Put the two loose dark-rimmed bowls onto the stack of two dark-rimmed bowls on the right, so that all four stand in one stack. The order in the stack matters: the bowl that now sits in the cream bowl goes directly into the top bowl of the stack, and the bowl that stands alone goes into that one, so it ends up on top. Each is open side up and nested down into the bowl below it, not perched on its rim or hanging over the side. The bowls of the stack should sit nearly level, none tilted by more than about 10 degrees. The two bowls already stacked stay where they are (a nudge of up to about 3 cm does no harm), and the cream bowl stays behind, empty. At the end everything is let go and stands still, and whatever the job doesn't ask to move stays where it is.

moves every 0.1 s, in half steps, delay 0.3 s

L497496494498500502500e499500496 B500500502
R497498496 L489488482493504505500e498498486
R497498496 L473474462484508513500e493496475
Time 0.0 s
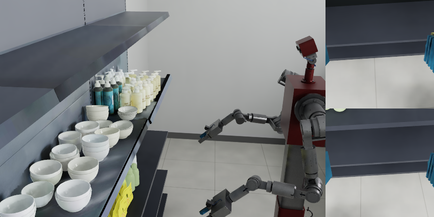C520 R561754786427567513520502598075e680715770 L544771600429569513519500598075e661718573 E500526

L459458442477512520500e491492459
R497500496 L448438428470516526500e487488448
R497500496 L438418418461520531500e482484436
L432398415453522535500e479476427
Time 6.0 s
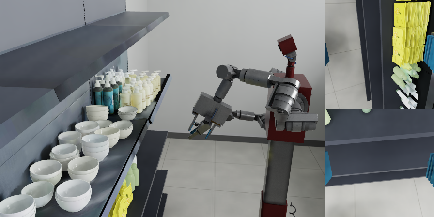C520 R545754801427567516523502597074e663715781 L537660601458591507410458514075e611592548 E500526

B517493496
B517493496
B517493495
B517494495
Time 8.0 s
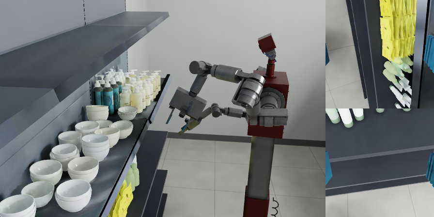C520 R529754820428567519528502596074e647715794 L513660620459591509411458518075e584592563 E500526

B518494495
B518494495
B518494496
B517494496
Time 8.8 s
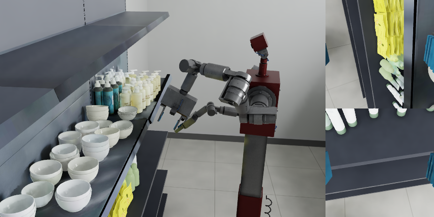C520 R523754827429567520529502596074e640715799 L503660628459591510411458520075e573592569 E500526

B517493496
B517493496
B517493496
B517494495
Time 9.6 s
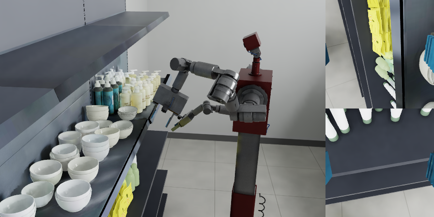C520 R518754835429567522531502595074e634715805 L494660636459591510412458521075e563592576 E500526

B517494496
B517494495
B517494495
B517494496
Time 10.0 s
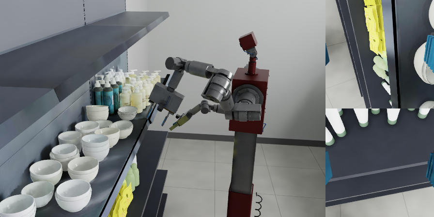C520 R514754838429567522532502595074e631715808 L489660640459591511412458522075e558592579 E500526

B517494496
B517494495
B517494495
B517494496
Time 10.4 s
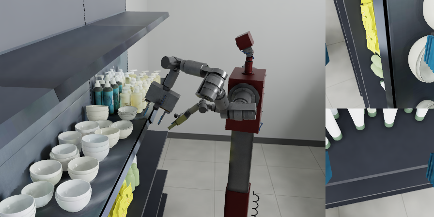C520 R512754842429567523533502595074e628715810 L485660644459591511412458523075e553592583 E500526

B517494496
B518493496
B518493496
B518493495
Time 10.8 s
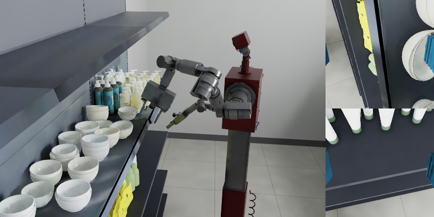C520 R509754846429567523533502594074e624715813 L480660648459591511412458524075e548592586 E500526

B517494495
B517494496
B517494496
B517494495
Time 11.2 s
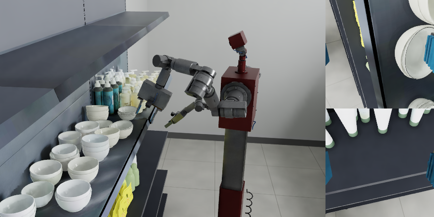C520 R506754850430567524534502594074e621715816 L476660652460591512413458524075e543592590 E500526

B517494495
B517494496
B517494496
B517494496
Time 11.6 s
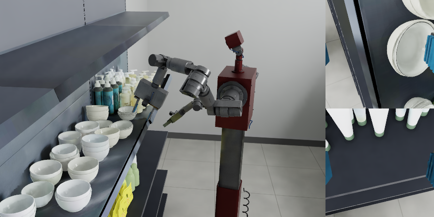C520 R503754854430567525535502594074e618715819 L471660656460591512413458525075e538592594 E500526

B518494496
B518494496
B518494495
B517494495
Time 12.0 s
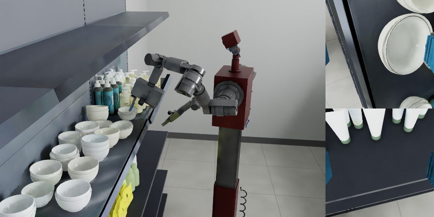C520 R501754858430567525536502593074e615715822 L467660660460591512413458526075e533592597 E500526

B517494495
B517494496
B512495497
B508497498
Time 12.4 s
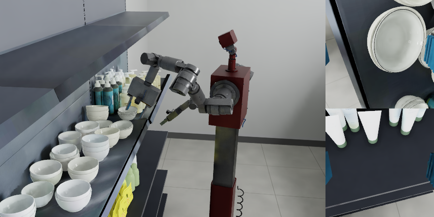C520 R498754862430567526537502593074e612715825 L462660664460591513413458527075e528592601 E500526

hold
hold
hold
hold
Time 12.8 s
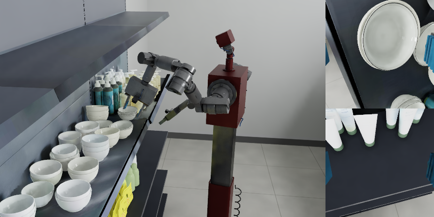C520 R496754864431567526537502593074e610715827 L459660668460591513414458527075e524592604 E500526

L501502504500496500500
L502504506500492500500
L501508515501486497490
L501514521502480495490
L503518525502474493487
L502520529502470493490
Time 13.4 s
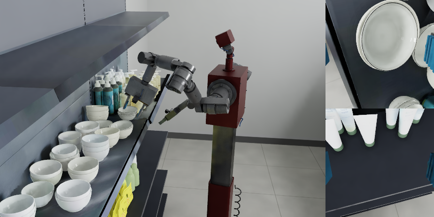C520 R496754864431567526537502593074e610715827 L459661669460591511412458524072e524590606 E500526

L503522531502468493486
L503522531502468493489
L502522529502468493486
L502520527502468493489
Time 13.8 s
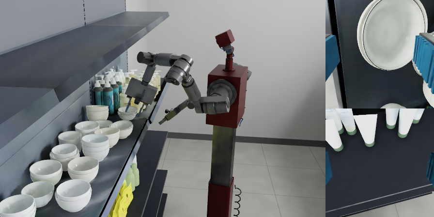C520 R496754864431567526537502593074e610715827 L460665674463593505407462504055e522585617 E500526

L502518523502470493487
L501518519502472493490
L496530517500482496494
L493544515499492498500
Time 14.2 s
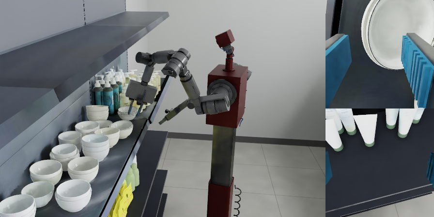C520 R496754865431567526537502593074e610715827 L460669680467594499407467481036e520581629 E500526

L492540507
L492530501
L496514500
hold
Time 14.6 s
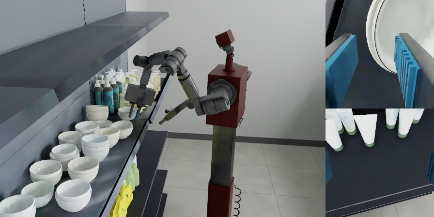C520 R496754865431567526537502593074e610715827 L459676684470595496409470470028e517582637 E500526

hold
hold
L497506499
L495512498
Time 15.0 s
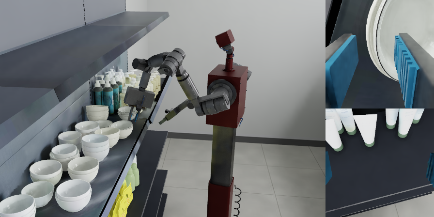C520 R496754865431567526537502593074e610715827 L458679684470595495409470470028e515583638 E500526

L495516498500500500495
L495516498500500500495
L495514498500500500494
L496512500500500500495
L497508499500500500488
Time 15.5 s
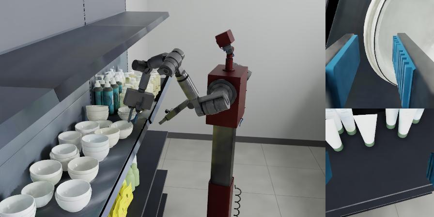C520 R496754865431567526537502593074e610715827 L457681684470595495409470471025e514583638 E500526

L500502500500500500488
L500500500500500500492
L500500500500500500494
L500500500500500500495
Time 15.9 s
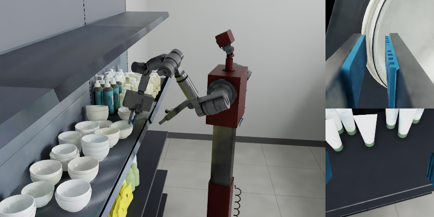C520 R496754865431567526537502593074e610715827 L457683683470595495409470471012e513584639 E500526

hold
hold
hold
L500500500500500500504
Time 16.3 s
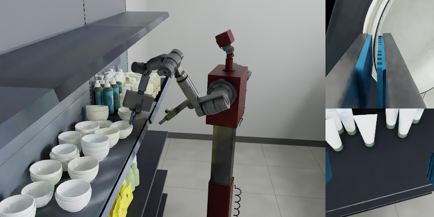C520 R496754865431567526537502593074e610715827 L457683683470595495410470470005e513584639 E500526

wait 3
L500488500
L498476501
L496452501
L497432503
L498440522501506502500
L499456541501512504500
L502478561501524504500
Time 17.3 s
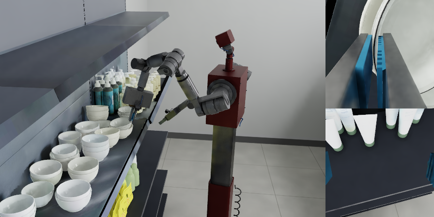C520 R496754865431567526537502593074e610715827 L456676683470595495409470470005e514583638 E500526

L504494571500532504500
L505502580498534507500
L505504586498534507500
L504504588500534506500
